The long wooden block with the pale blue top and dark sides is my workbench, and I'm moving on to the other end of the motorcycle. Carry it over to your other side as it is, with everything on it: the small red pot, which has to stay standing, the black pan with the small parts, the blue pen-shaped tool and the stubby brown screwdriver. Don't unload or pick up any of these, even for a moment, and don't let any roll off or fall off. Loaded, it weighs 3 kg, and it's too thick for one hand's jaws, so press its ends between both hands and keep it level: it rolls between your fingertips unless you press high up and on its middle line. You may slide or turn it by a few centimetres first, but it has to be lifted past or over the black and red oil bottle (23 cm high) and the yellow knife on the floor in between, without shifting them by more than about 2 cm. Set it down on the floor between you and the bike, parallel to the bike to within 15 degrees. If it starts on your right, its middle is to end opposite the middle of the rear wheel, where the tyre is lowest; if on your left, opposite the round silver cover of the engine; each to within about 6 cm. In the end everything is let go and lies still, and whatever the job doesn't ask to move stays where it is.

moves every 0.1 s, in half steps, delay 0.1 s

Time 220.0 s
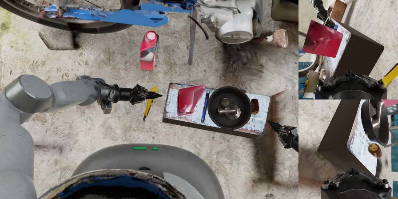C577 R610798299457563565484424563000e624663246 L508798320593536508469587462000e416688288

hold
hold
hold
Le527494513
Le551484527
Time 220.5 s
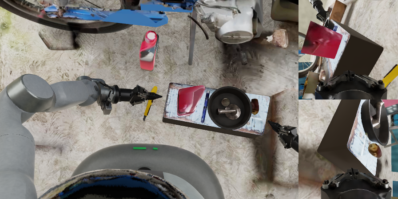C577 R610798299457563565484424563000e623663246 L508798320593536508469587462000e418687289

L499504494e565484528
L495508492e568488521
L495508490
L495506492
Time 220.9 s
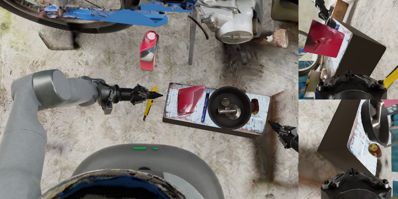C577 R610798299457563565484424563000e623663246 L509798320593536508470588462000e429684294

hold
hold
hold
hold
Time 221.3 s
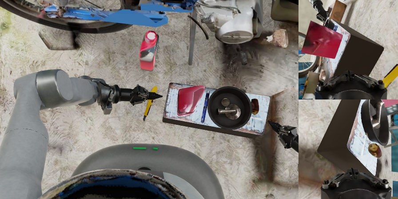C577 R610798299457563565484424563000e623663246 L509798320593536507469587463000e430684294

R494500503 L508504495502500498500
R486500503 L515506492
R484500506 L517504492
R486500505 L514500499
R486498505502500502500 L514498497e487504495
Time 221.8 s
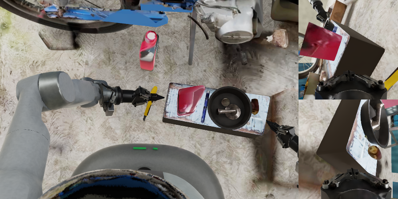C577 R608798300457563565484424563000e623663246 L511799319593535507470588463000e431685293

R484498506 L518496496e483504494
R482500504 L516496494498500496500
R486500501 L511498493
R480498504500498504500 L513498491
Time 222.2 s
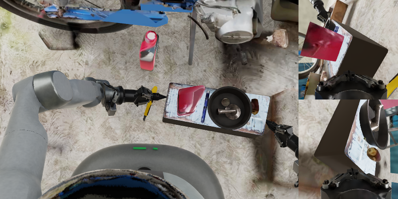C577 R606798300457562566484423562000e623663247 L513798319593535508470588463000e429685293

R474498505 L519496488
R473496507501496506500 L521494488
R472496505 L521494488e493506495
R472498505 L521494488e493510493
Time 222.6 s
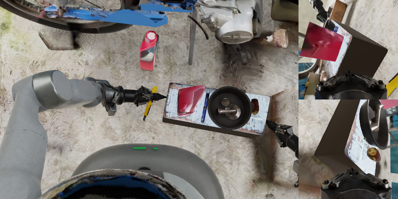C577 R606798300457562565484423562000e623663247 L513798319593536508469588464000e429685293

R472498505 L521494488497502494500
R472496505 L521494488
R472496505 L519494488
R474498505 L521494488
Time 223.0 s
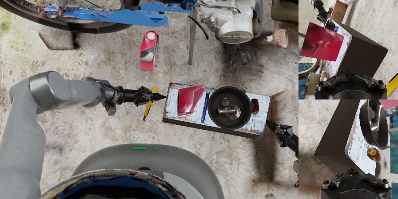C577 R606798300456562565484423562000e623663247 L513798319593535507470588463000e427686292

R474498505 L521494488
R472496505 L521494488
R472496505 L521494488
R474498505 L521494488
R474498505 L521494488
R472496505 L521494488
R472496505 L521494488
R451494511501496508500 L538484480497504494500
R427490515501494512500 L558474472495504490500
R408484523502494516500 L575464466495506486500
R390480529504492520500 L593454461492506483500
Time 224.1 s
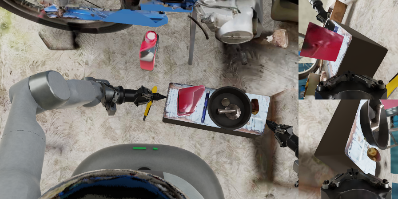C577 R606798300457562565483423562000e623663247 L513798319593535507469588464000e427685292

R391474531504492522500 L593448461492506483500e510500503
R391468531506492521500 L595440462492506483500e506496503
R391462531506492521500 L595436462492504481500
R393458533506494520500 L599432466494504480500
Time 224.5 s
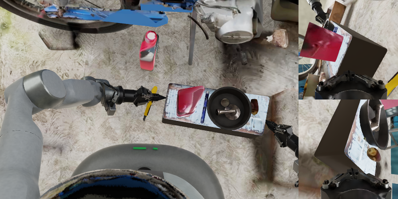C577 R606797300456562565483424562000e624662247 L512798318593536506468587464000e424685292

R395458533506494520500 L601432470494504480500
R395462531506494520500 L601434470494504480500
R394468527504494520500 L601442466494504480500e514502503
R392470527504494518500 L601444466494504482500e514506499
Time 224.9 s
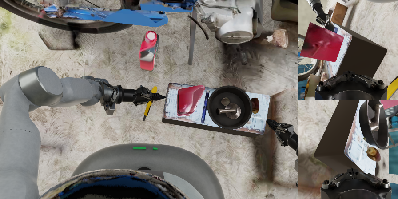C577 R606795301456562565484423562000e624660246 L512795318593536505468588464000e423683293

R394470527506494518500 L605444467494502480500
R398470528506494518500 L607442469494504480500
R404472526506494518500 L613442467494504480500
R408472525506494518500 L617442464494504479500
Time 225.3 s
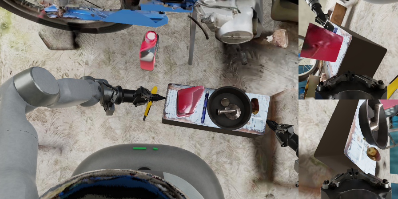C577 R605795300456562565484424563000e625659246 L512796318593536505468588464000e421683293

R416474523506494518500 L627442461494506479500
R416474523506494518500 L625442463494504479500
R418474524506494518500 L627442467494504480500e528512499
R418474524506494518500 L625442467494504480500e526512497
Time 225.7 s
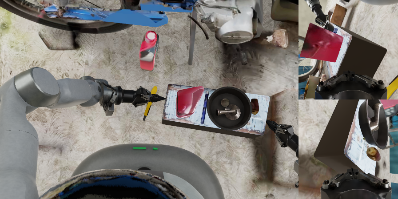C577 R606795300457563565484424563000e625659246 L512796317593536504468588464000e421684292

R414474527506494520500 L624440470494502480500
R422474524506496518500 L631440467494502480500
R422474524506494518500 L631442463494504480500
R420474524506494518500 L629442463494504480500
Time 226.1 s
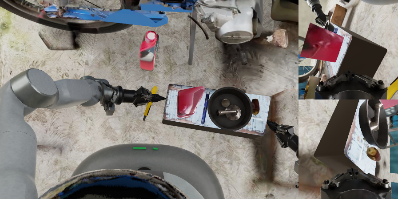C577 R606795300457563565484424563000e625659246 L512796317593536504468588464000e419684291

R420474526506494518500 L627442461494504479500
R418474528506494520500 L627442461494504479500
R418474528506494520500 L627440463494504480500
R418474528506494518500 L627438465494504480500e528510499
